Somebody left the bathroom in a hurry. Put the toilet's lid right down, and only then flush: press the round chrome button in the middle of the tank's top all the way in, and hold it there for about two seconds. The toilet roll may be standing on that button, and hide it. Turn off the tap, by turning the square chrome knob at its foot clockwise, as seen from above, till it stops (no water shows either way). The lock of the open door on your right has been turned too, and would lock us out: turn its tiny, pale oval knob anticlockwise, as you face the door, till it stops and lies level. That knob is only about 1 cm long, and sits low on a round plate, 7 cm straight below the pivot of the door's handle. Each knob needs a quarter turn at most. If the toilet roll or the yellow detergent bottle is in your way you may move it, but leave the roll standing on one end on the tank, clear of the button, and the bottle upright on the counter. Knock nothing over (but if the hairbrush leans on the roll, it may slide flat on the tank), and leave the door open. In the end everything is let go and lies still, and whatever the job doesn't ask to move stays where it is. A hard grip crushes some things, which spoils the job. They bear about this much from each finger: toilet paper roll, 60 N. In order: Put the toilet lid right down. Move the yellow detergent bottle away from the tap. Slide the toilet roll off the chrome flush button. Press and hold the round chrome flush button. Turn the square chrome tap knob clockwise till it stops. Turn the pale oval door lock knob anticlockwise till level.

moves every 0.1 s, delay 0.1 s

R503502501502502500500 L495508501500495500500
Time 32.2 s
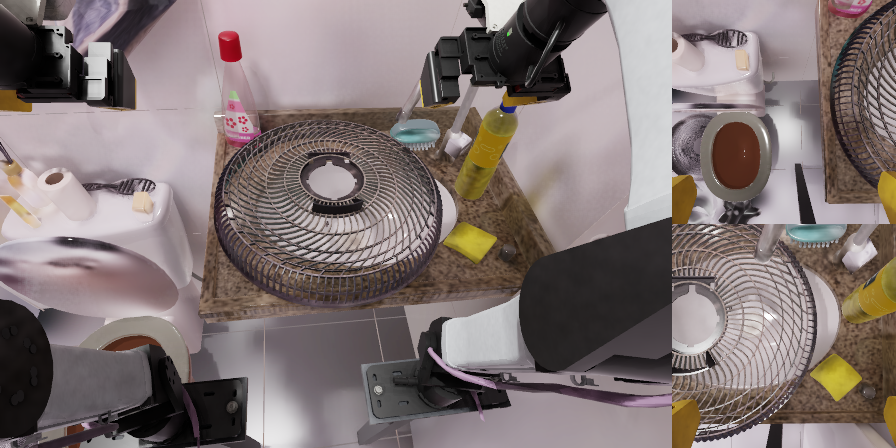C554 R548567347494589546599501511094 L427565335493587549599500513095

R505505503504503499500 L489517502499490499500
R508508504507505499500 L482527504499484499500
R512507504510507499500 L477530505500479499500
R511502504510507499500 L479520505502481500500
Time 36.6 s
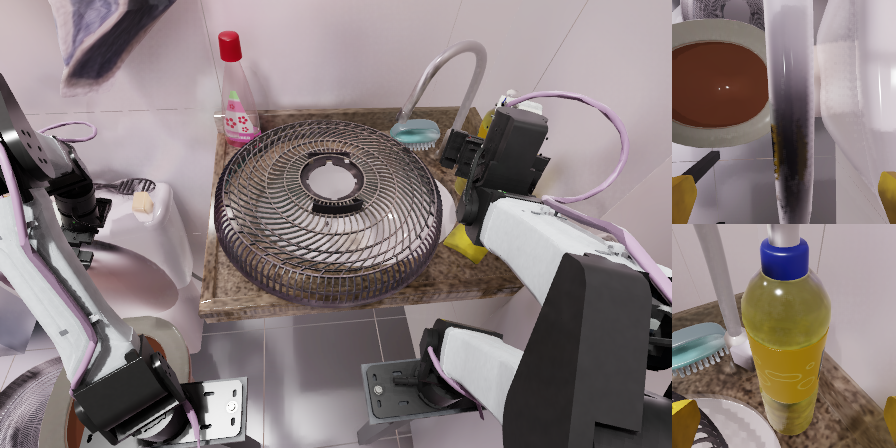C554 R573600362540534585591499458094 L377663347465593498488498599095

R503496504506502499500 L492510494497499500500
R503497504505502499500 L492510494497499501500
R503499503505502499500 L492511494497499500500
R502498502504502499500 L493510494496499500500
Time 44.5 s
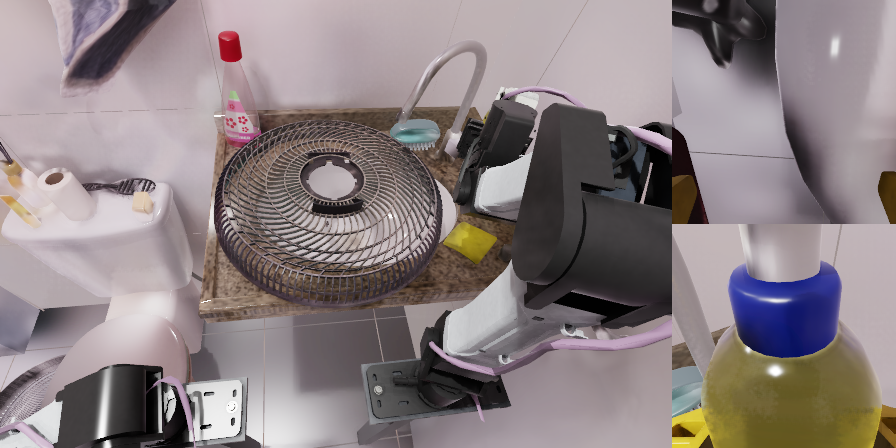C554 R581603378543525587590501455053 L386761240494599485488515598095

R499466504510499497490 L502509502
R499468504509499497490 L502506502
R499468504510499497490 L502506502
R500468504510499497490 L502509502
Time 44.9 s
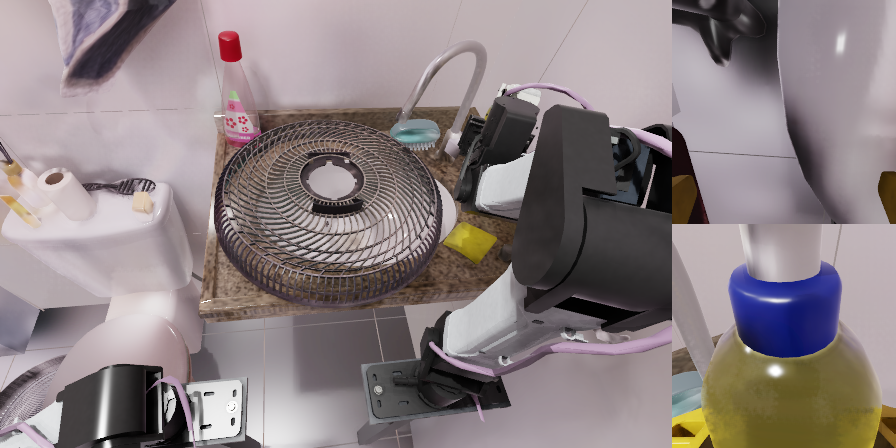C554 R581601378543524587589501455053 L386763240496599485488515598095

R500469504510499497490 L502508501
R500469504509499497490 L503508502
R499469504509499497490 L503508502
R499469504509499497490 L503508502
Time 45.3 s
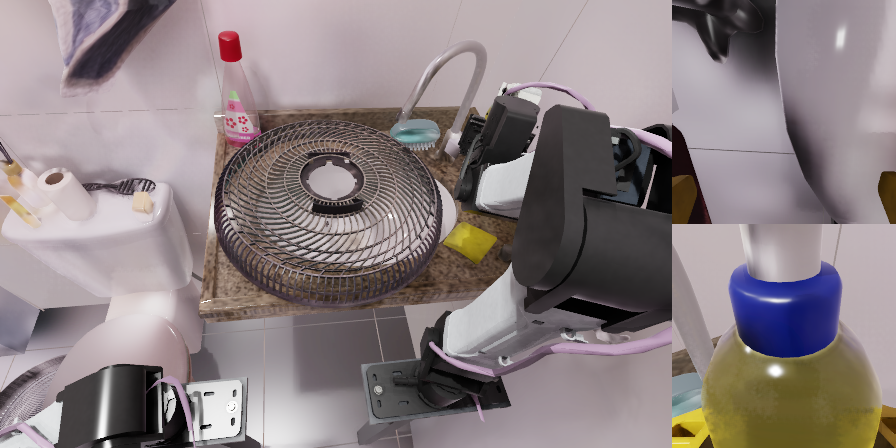C554 R581601378543524587589501455053 L386763240498599486488514598095

R499470503509499497490 L503508502
R499471503509499498490 L503508502
R500474503509499498490 L503508502
R499480503507499498490 L503508502
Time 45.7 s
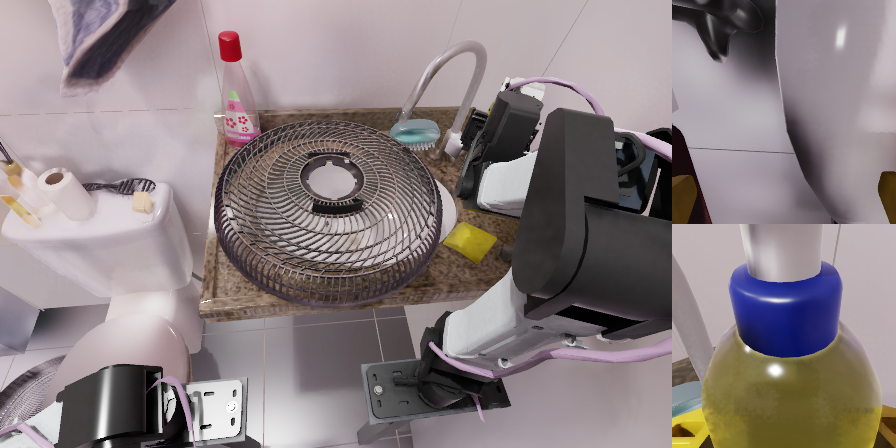C554 R581598378544522587589501455053 L385763240499599486489514598095

R499489502504499499490 L503508502
R498496501 L503508502
R499498501 L503508502
R499498501 L503508502
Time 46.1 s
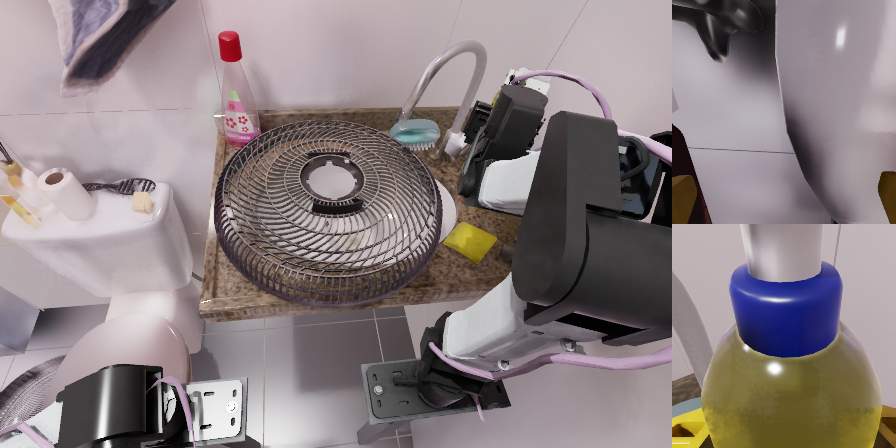C554 R581594379544517588589502455053 L385763240499599486489514598095

L503508502
L503508502
L503508502
L504508502
R500500497 L503496504
R501500495 L503485507
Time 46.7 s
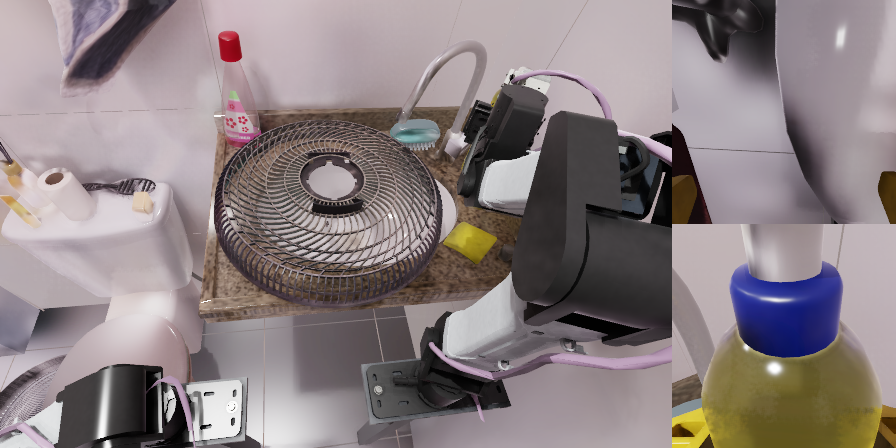C554 R581594379543516589590502456053 L386763240498599486489514598095

R501501491499502500490 L502471510
R501504488497502501490 L492458510
R502509485496503501490 L471449506499499507500
R502516486494503502490 L458459501499499510500
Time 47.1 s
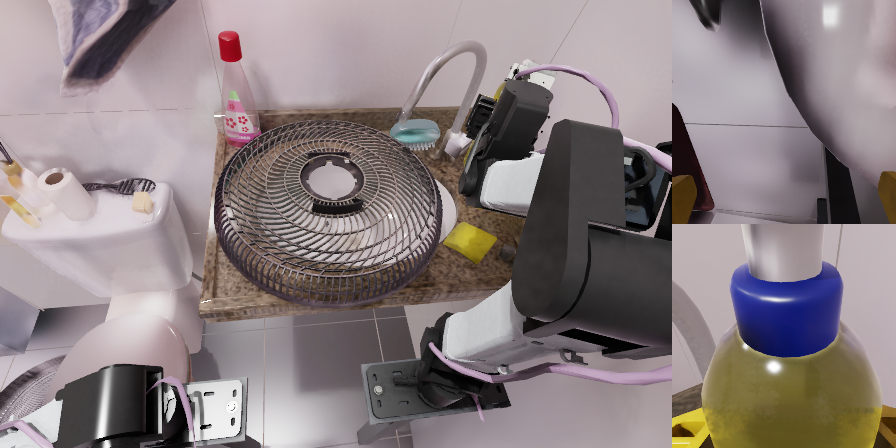C554 R580589378543512589590503456053 L397757244506599487489514598095

R504524483491504502490 L457461504499500512500
R505530479489505503490 L469461511501501510500
R506532475488506504490 L481455519502502507500
R506530478489506503490 L483465516502501506500
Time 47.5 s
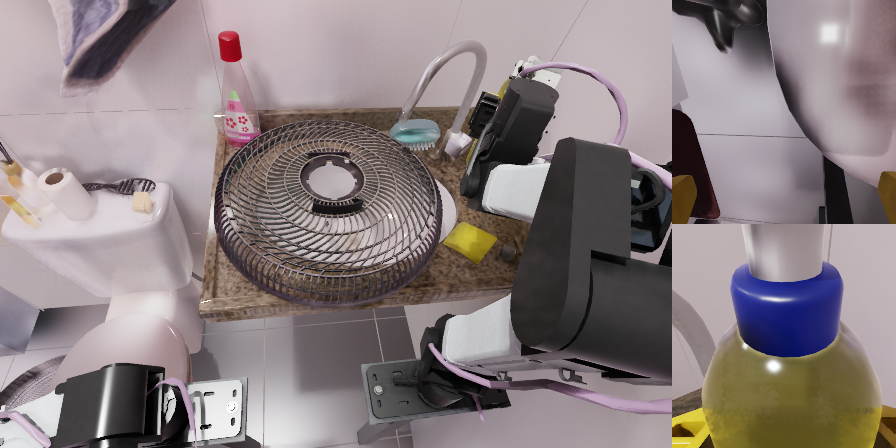C554 R580587376544511589590503456053 L389747245499599485490515598095

R506529478490506503490 L476466518502501508500
R506529477490506504490 L474465521503502509500
R507531474489507504490 L475457526504504510500
R507529479490506504490 L477466522504503509500
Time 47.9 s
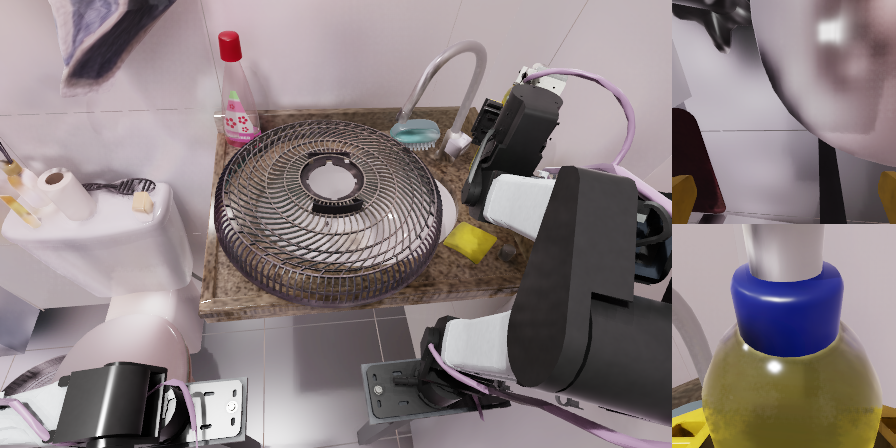C554 R581588371547513587588503452053 L390736251498599485495515599095

R507529479490507504490 L475467524505503509500
R507531478490506504490 L476467527506503509500
R507533475490507504490 L479460533506505509500
R507531478490506504490 L479468528506504508500
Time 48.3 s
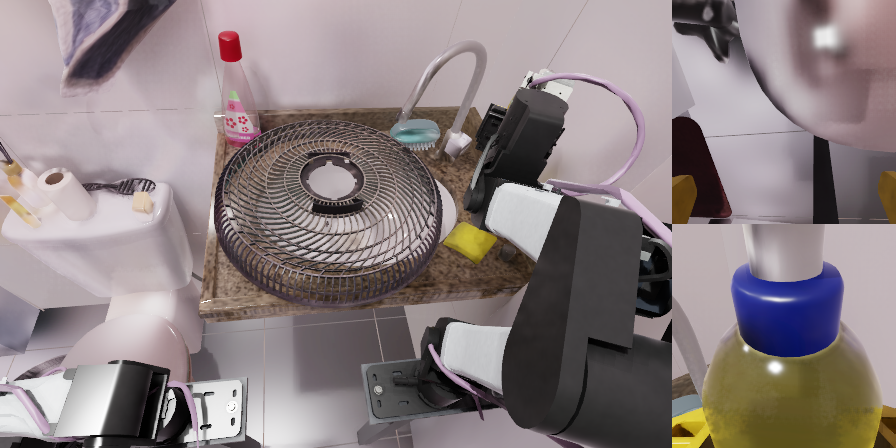C554 R582588366550514585586502449053 L388726257495599486500514599095

R507531479490507504490 L478468529506504509500
R507530478491507505490 L479467531507504509500
R507531475491507505490 L483461535507505508500
R507531479491506505490 L482468531507504508500
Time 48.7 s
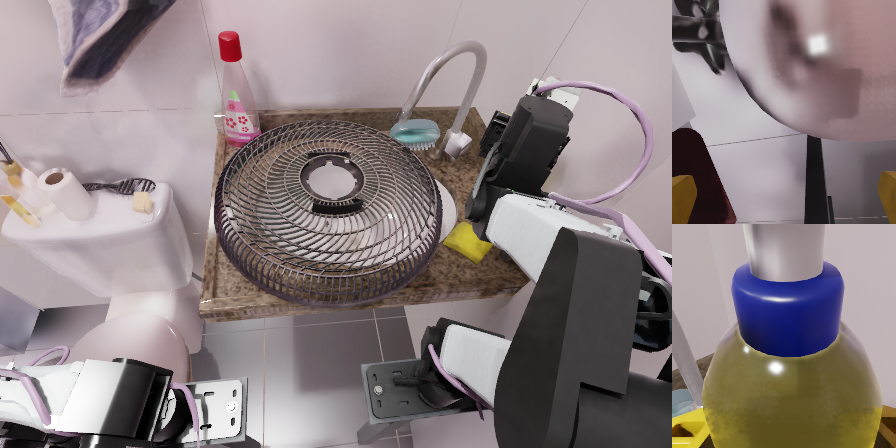C554 R583588362553515583584502446053 L386718264490599489507512599095

R507533482491506505490 L480469532507504508500
R505536484491505505490 L483467533507505507500
R505538483491505505490 L486462537508506507500
R505535485491505505490 L487468532507504506500
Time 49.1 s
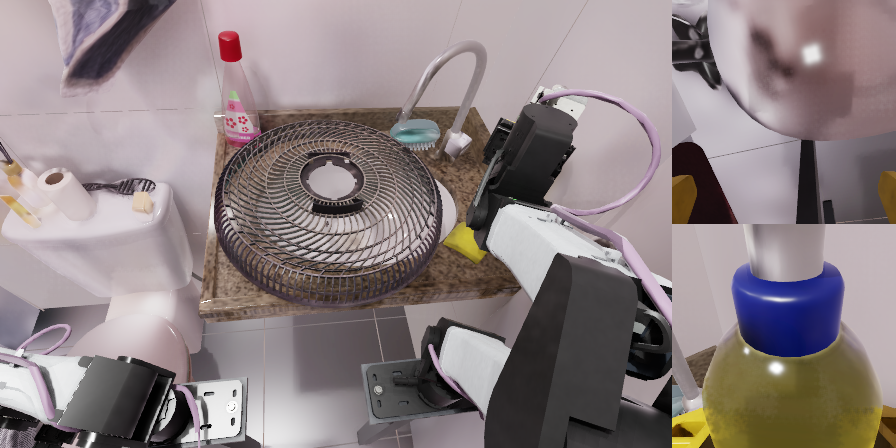C554 R584589359555516582583502444053 L384711271486599491512511599095

R505532487492505504490 L487469533508504506500
R504531489493504504490 L490468533507505505500
R503534489493504504490 L491462537507506505500
R503531490494504504490 L491468532507505504500
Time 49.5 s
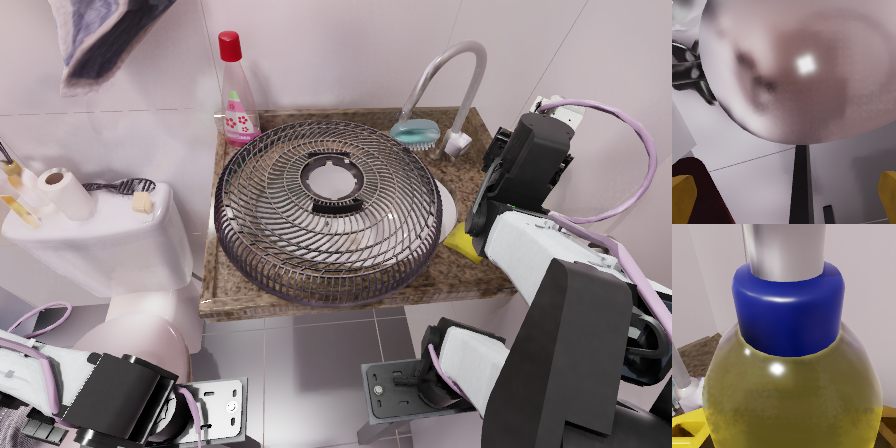C554 R585592356556519581582501443053 L382701280480598495520509598095

R503528492495503503490 L492468533507505504500
R503526494496503503490 L493468533508505504500
R503528494496503503490 L495462536507506504500
R503529494495503503490 L494469532507505504500
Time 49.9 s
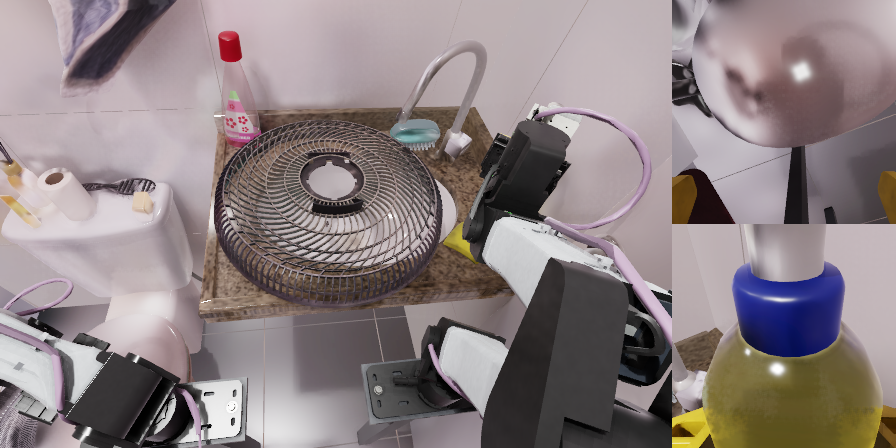C554 R585594356556519580582501442053 L381694286478597499526507596095

R503530494494503504490 L494468533507505503500
R503530494494503504490 L497468532507506502500
R503530494494503504490 L496462536507507503500
R503530494494503504490 L495468532507506504500
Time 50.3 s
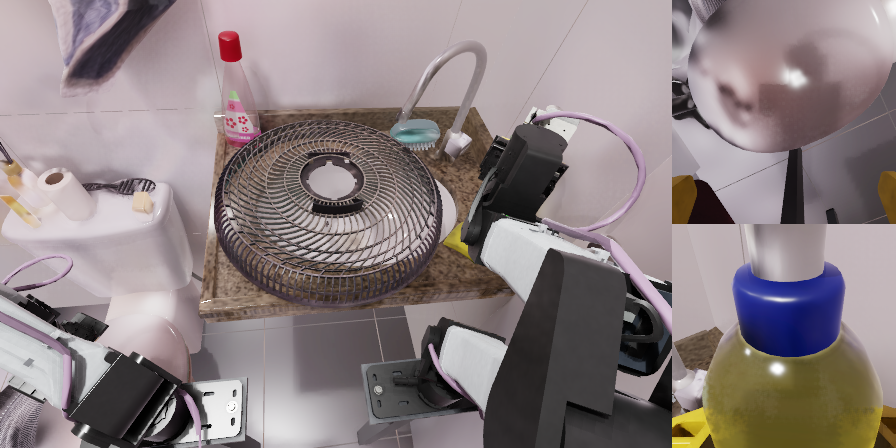C554 R585595356556518580582501442053 L379684295475597503534506594095

R503530493494503504490 L496468533508506503500
R503530493494503504490 L497467534507506502500
R503530493494503503490 L495461538508507503500
R503529493494503504490 L491465535508505504500
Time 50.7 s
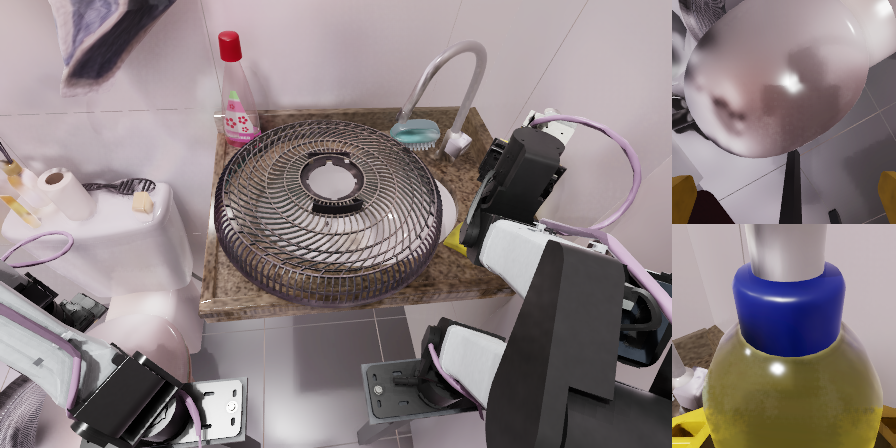C554 R585597356557518580582501442053 L379677303473596506541505591095

R503529493494503504490 L491465536508506504500
R503528493494503504490 L494465536508506503500
R503529493494503504490 L494460540508508504500
R503529493494503504490 L493465536508506504500
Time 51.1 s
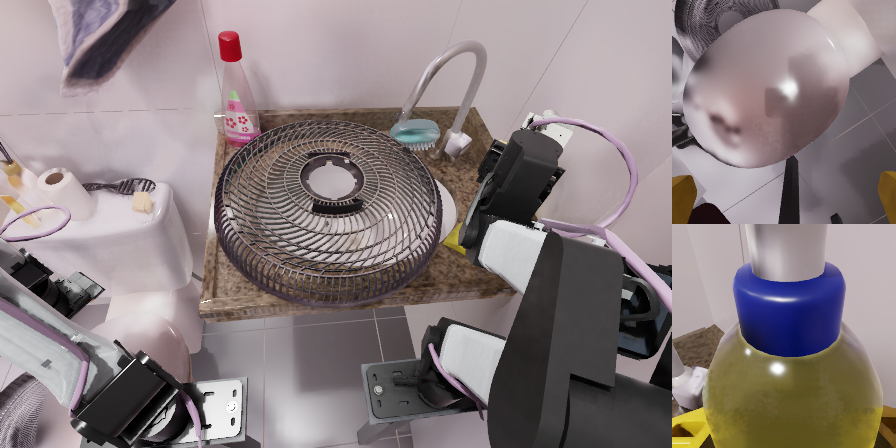C554 R585597356557518580582501442053 L378669311471595510547505588095

R502530492494503504490 L492464538509507504500
R502529492494503504490 L493465539508507504500
R502528492494503504490 L492461544509508504500
R502528493494503504490 L492465538509507504500
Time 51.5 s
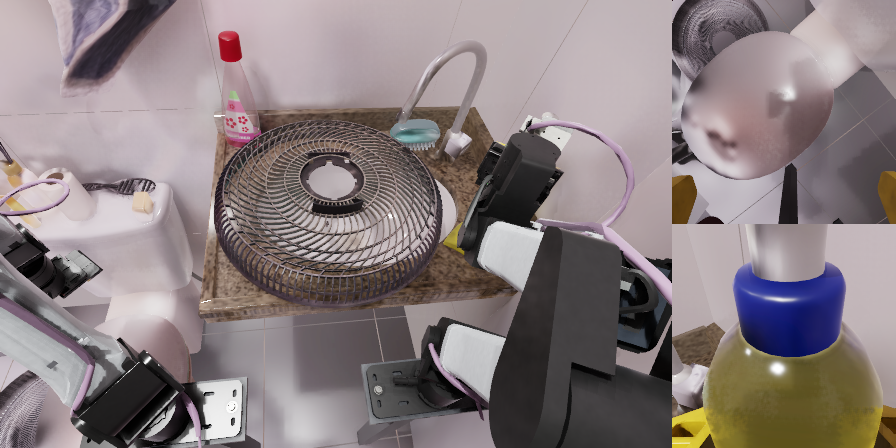C554 R585598356557518580582501442053 L376662319469594515552504585095

R502527493494503504490 L491465540509507505500
R502527492493503504490 L492466541508508504500
R502527492493503504490 L490463548509509505500
R502527492493503504490 L491467541509508505500
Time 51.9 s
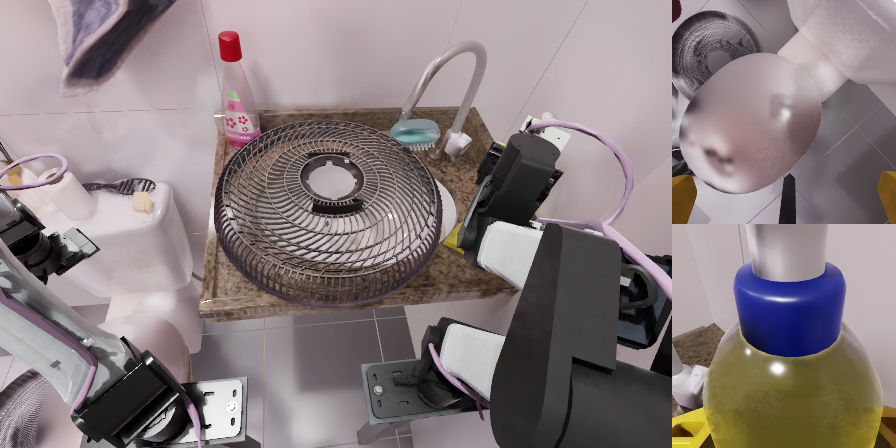C554 R585599356557518580582501442053 L373655329467592520557503582095

R502525493494503503490 L491471542509508504500
R502517495495502502490 L491475542508508503500
R502507497 L487473551508509504500
R501507497 L490479542508507503500
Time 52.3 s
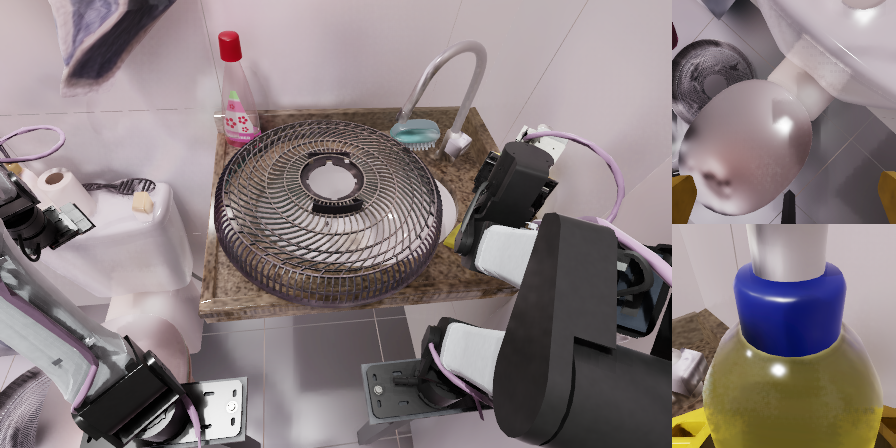C554 R585603355558522579580501441053 L371649337465590525562502579095

R500507498 L494487542507508502500
R500507498 L493491541506508501500
R500507498 L488491550507509502500
R500507498 L490488541507507503500
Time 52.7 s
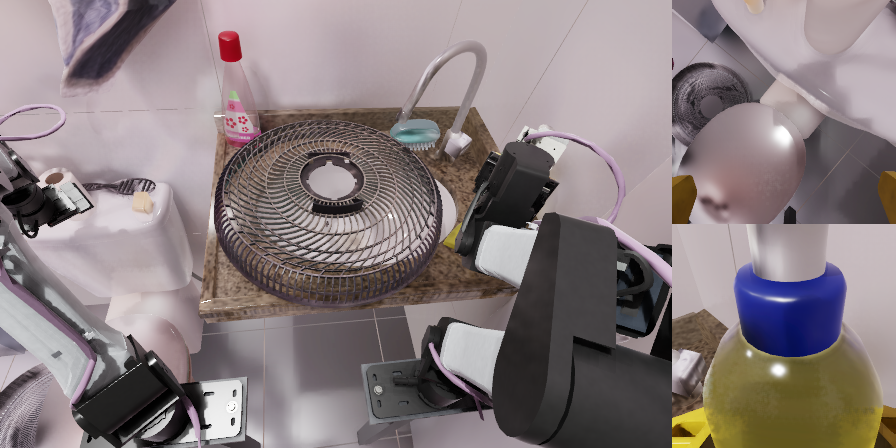C554 R585603354558522578580501440053 L366646350464588530567502574095

R500507498 L493487540508507503500
R500506498 L494488538507507502500
R499506498 L492490540507507502500
R499506499 L494490534507506502500
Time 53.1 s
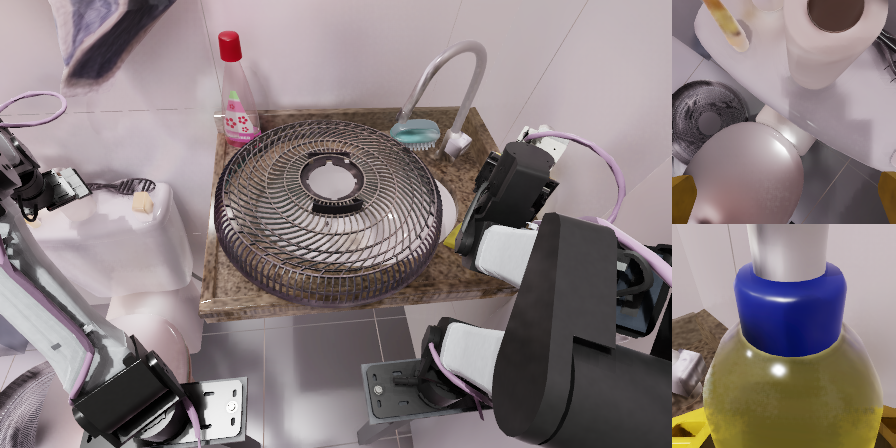C554 R585603354558522578580501440053 L362645359462586534570503572095

R499506499 L497490529507506501500
R499506499 L498490526506505501500
R499506499 L497489526507505501500
R499506499 L498489526507505501500
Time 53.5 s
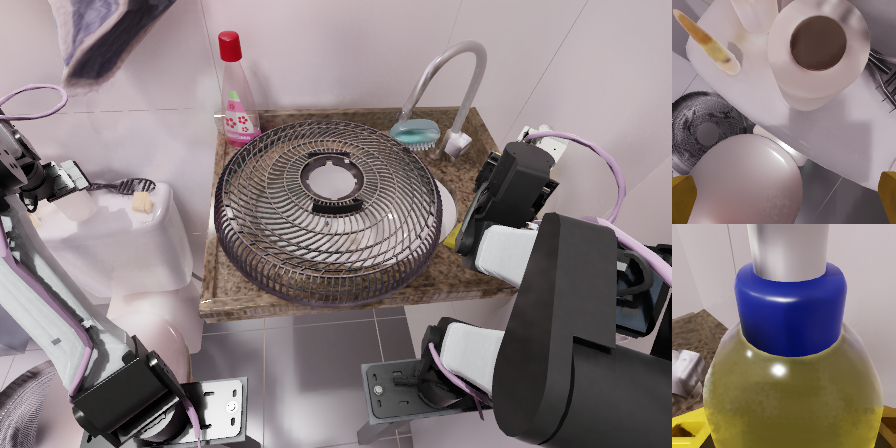C554 R585603354558522578580501440053 L360645364462585536572502570095

R499506499 L500490523506505501500
R499506499 L499490523506505501500
R499506499 L500490523506505501500
R499506499 L499490524506505501500
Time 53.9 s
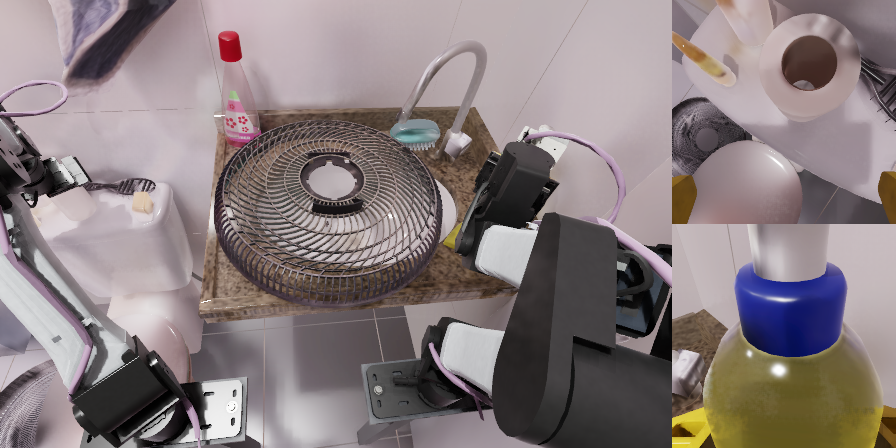C554 R585603354558522578580501440053 L359645367462585537573503569095

R499506499 L500490521506504501500
R499505499 L501490519506504500500
R500505499 L502490516506504500500
R500505499 L502490515506503500500
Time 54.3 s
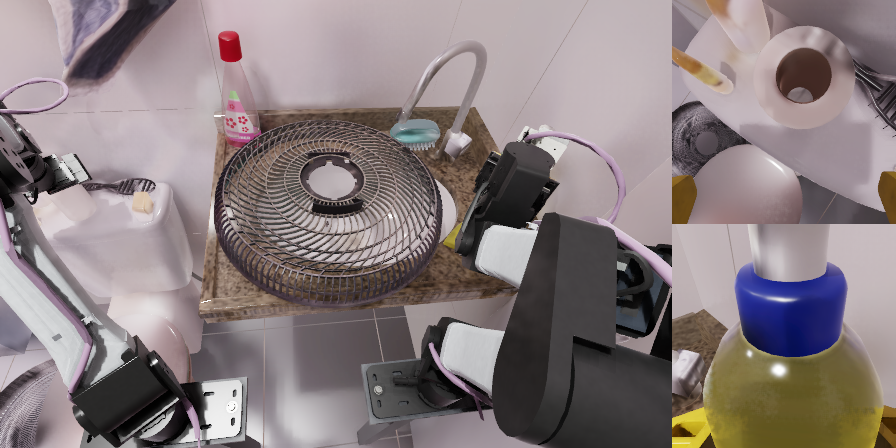C554 R585603354558522578580501440053 L358645369462585537573503568095

R500505499 L502490515506503500500
R499505499 L502490515506503500500
R499505499 L501490514506503501500
R499505499 L500492511505502501500
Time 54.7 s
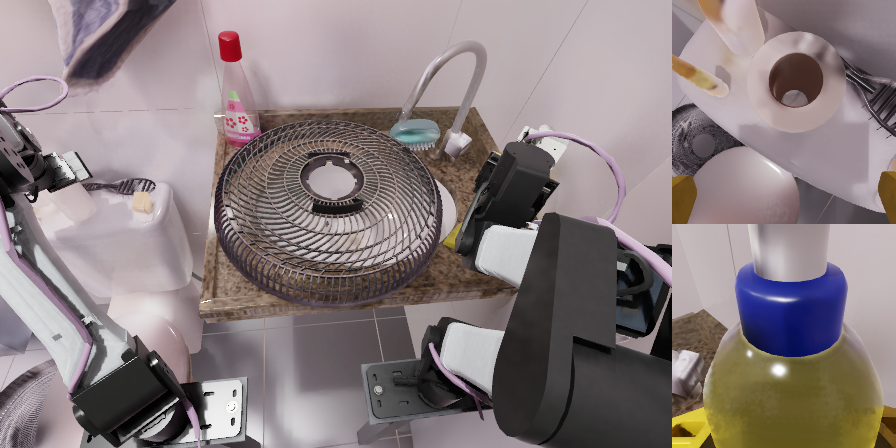C554 R585603354558522578580501440053 L358644370463584539574501567095

R500505499 L499495507503501501500
R500505499 L498496504
R500505499 L498497502
R499505499 L499498501
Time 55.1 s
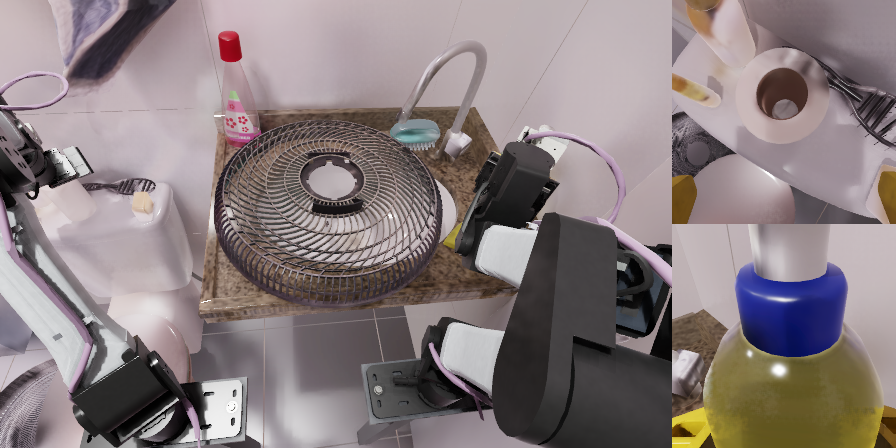C554 R585603354558522578580501440053 L359643373464583543575499566095

R499505499
R499505499
R500505499
R500504499
R499504499
R499504499
R499503499
R500503499
R500503499
R500488503505500499505 L496506504
R500472506511499497500 L492513508
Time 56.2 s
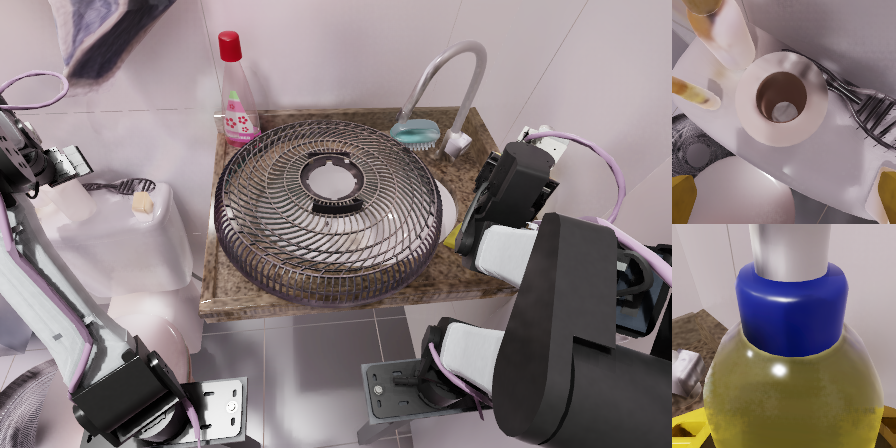C554 R586603354558522578580501440053 L358643373463582543576499566095

R500471507511499496500 L492514508
R501469507512499496518 L489525511
R501466507513499496518 L487532514
R501465507514500496512 L487526513
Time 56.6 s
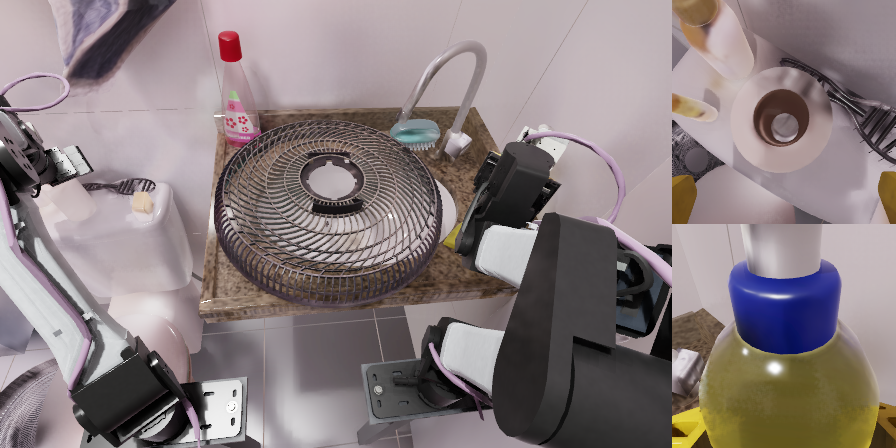C554 R585604354558522578580501440064 L355646377463582544576499566095

R500463508514499495517 L490526510
R501462508514499495516 L490522509
R498461504515499495509 L490519510
R495459500515499496500 L492519506
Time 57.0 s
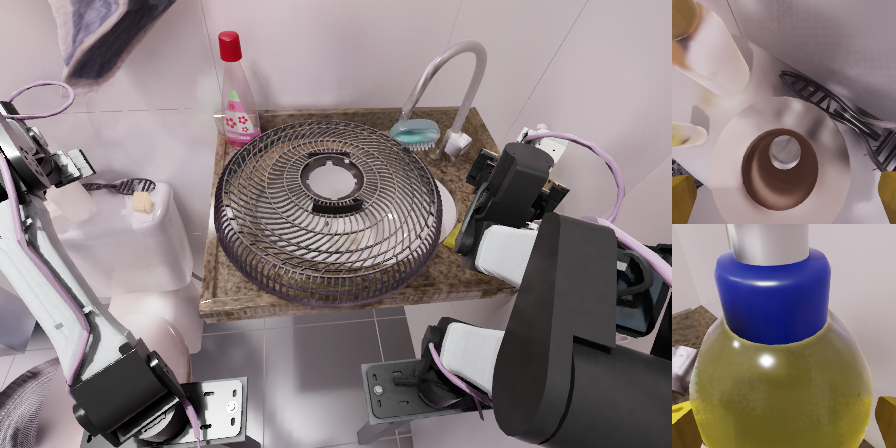C554 R586604354559523578580500440085 L351653382462581544576499566095

R490456492515500496500 L497518501498500498500
R485453487515500496500 L499515499498500498500
R478453482513498498500 L501512498498500498500
R474458480509497501500 L501510497498500498500
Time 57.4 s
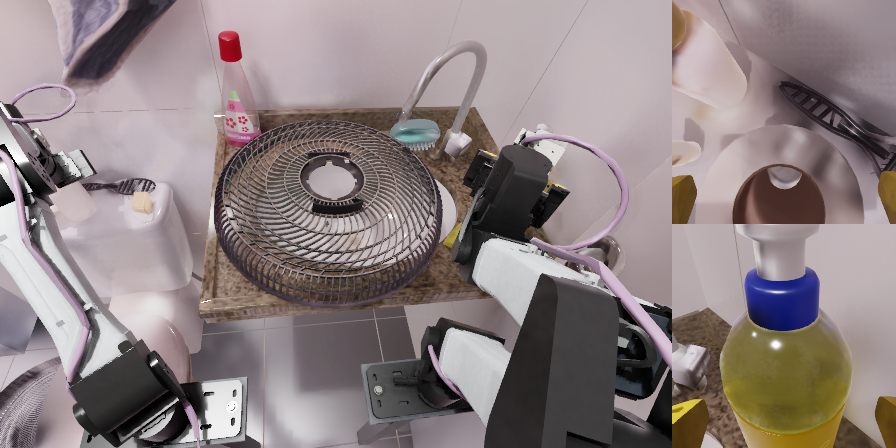C554 R582600350558521579580501441085 L349656385462581545576499566095

R475467487503494503495 L501510496498500498495
R477477495497492506495 L501510496497500498495
R479479504494491507490 L502511496497500498490
R477478508494489508490 L502511496497500498490
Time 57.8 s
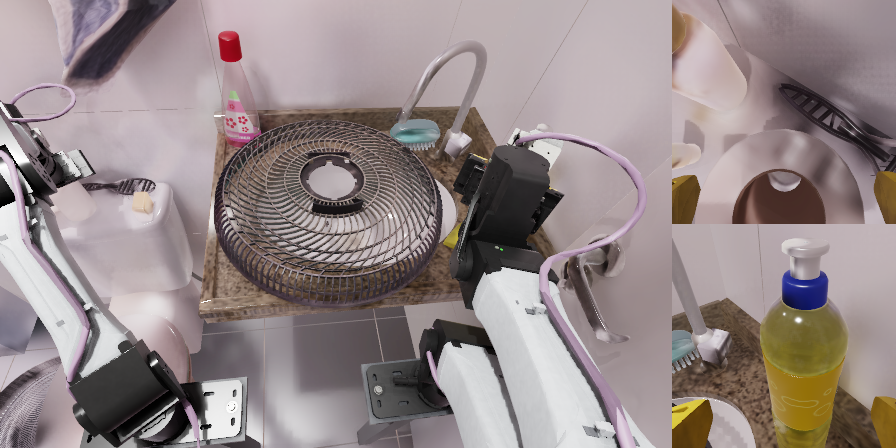C554 R575597344554525581583501444081 L349656385462581545576499566090

R474475515495488508490 L503510495498500498490
R475475520495488508490 L502507496498500499490
R475476530495488508490 L501502498499500500490
R476476537496489508490 L501501499500500500490
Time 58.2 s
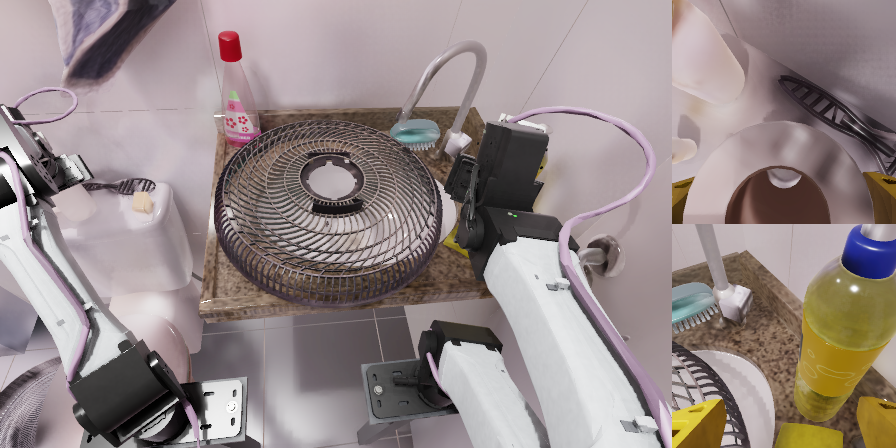C554 R568600346542548577589497454065 L349658384463582543576499566074

R477474544498490508490 L501501499500500500490
R480471546501491508490 L501501499500500500490
R483467544505493507490 L501501499500500500490
R486466541507494506490 L500501498500500500490
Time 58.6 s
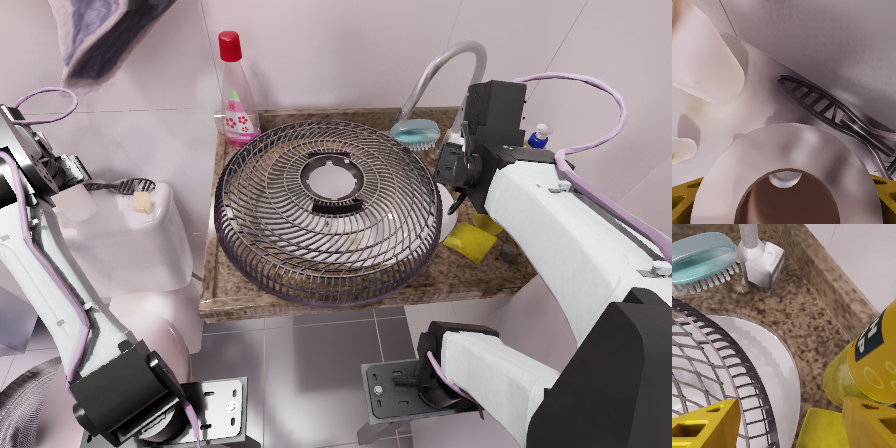C554 R563604354532567568592495462050 L349658384463582543576499566065

R487467538508494505491 L501501499500500500490
R489467535509495504495 L501501499500500500490
R490467533510496504500 L501501499500500500495
R491466531512496503500 L501501498499500500495
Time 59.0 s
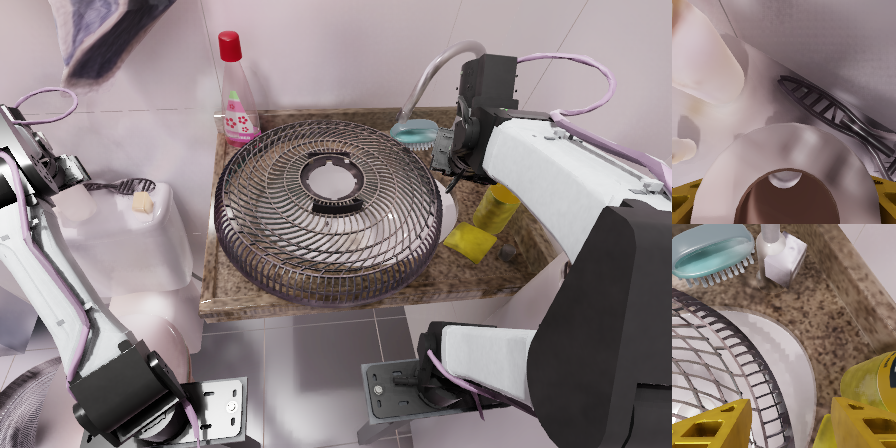C554 R560605359527573563594495465040 L349658384463582544576499566062

R491467530512497503500 L501501498499500499495
R491467530512497503500 L501501499499500499505
R491467531512497503500 L501501498
R492467532512497503500 L502501499
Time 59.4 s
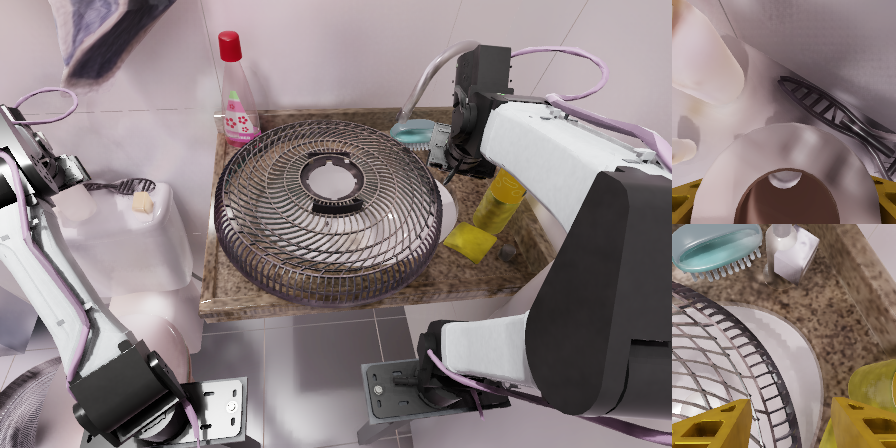C554 R559606362524577559594495467040 L349658384463582544576499566062

R493467530513497503500 L501501499
R494467527514498502500 L501501499
R495466525515498502500 L501501498
R495465525516498502500 L501501499
